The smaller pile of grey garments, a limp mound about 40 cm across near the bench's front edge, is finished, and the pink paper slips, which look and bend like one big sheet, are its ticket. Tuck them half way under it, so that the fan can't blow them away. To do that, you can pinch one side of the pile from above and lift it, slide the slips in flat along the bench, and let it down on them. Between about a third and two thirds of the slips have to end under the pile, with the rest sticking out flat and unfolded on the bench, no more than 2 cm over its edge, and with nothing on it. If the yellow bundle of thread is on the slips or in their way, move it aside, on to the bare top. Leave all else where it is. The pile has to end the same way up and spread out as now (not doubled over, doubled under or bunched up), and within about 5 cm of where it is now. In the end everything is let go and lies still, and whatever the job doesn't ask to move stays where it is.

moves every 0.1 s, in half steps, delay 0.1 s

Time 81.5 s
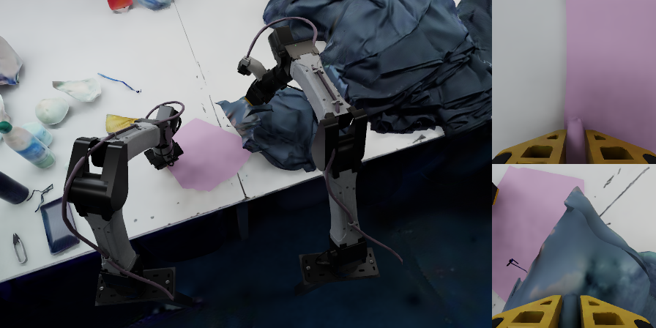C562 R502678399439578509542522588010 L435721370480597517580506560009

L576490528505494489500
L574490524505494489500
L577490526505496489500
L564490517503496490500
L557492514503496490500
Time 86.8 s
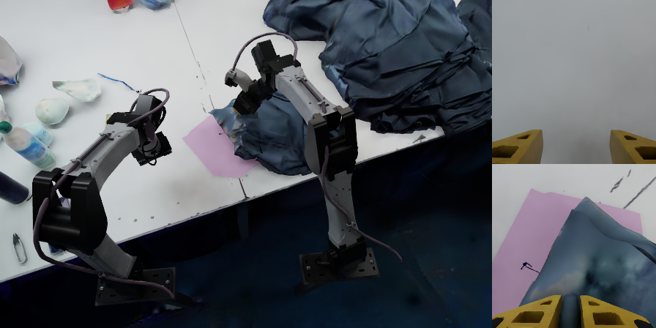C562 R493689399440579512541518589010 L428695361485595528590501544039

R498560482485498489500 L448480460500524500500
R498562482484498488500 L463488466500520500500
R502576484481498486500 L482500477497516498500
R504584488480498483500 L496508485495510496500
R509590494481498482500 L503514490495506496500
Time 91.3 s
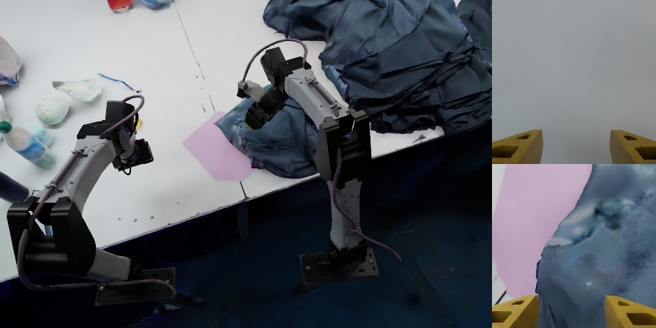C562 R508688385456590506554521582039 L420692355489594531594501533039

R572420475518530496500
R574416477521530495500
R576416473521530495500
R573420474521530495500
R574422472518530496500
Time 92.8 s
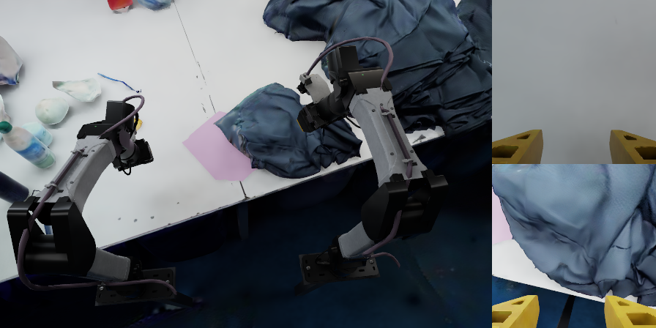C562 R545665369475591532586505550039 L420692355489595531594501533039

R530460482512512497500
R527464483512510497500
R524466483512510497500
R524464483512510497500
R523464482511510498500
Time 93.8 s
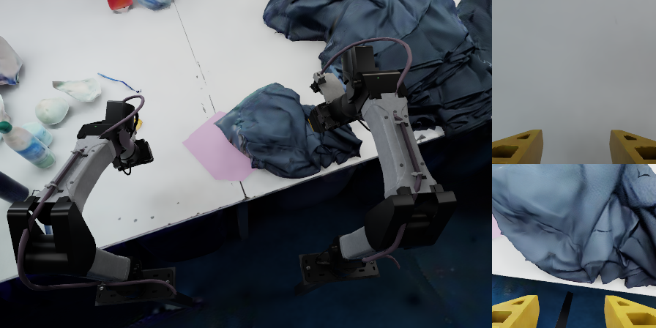C562 R551662367479591536590503544039 L420692355489595531594501533039

R508472489511504498500
R508474489511504498500
R507478490510504497500
R505488496
hold
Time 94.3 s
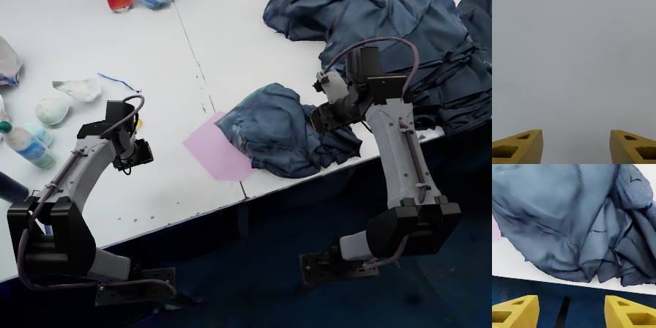C562 R552658365480589541590501543039 L420692355489594531594501533039

R500502503
R499502502
R498502503
R498502503
hold
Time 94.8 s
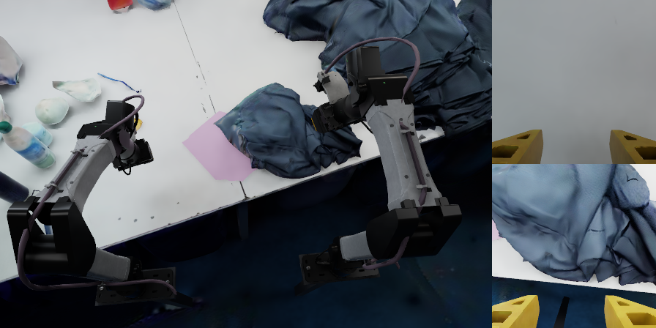C562 R552658365481589541591500542039 L420692355489594531594501533039

hold
hold
hold
hold
hold
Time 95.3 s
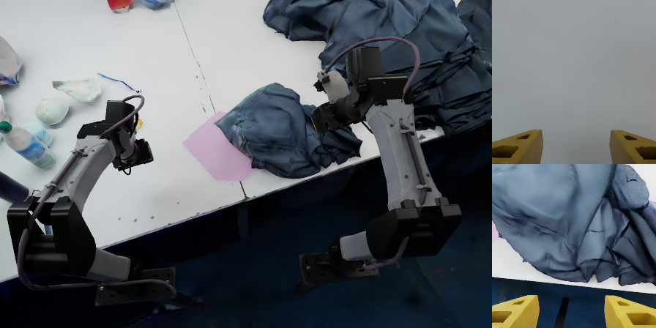C562 R552658365481589541591500542039 L420692355489594531594501533039

hold
hold
hold
hold
hold
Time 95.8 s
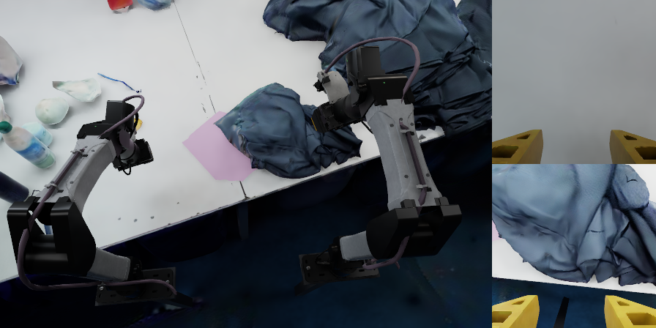C562 R552658365481589541591500542039 L420692355489594531594501533039

done
